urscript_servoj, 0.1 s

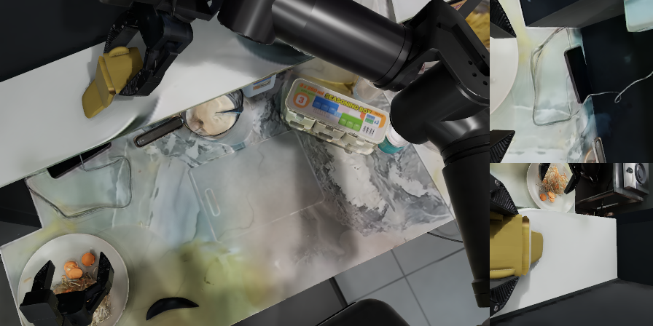R joints -88 -18 66 -70 -35 46 62, 574 86 397, 4 71 -71, 100 -4 1, 73. L joints 29 8 24 -129 -1 37 -36, 376 341 109, 79 -19 -58, -25 -97 -2, 103. Camera 215 20 1021, 21 -10 -97, -41 -91 0
servoj([-1.5364, -0.3055, 1.1583, -1.2207, -0.6159, 0.8034, 1.0830]) # right
rq_move(75) # right
servoj([0.5103, 0.1395, 0.4274, -2.2568, -0.0190, 0.6506, -0.6296]) # left
rq_move(0) # left

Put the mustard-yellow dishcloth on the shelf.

servoj([-1.4746, -0.3982, 1.1673, -1.2897, -0.6152, 0.7555, 1.0842]) # right
rq_move(91) # right
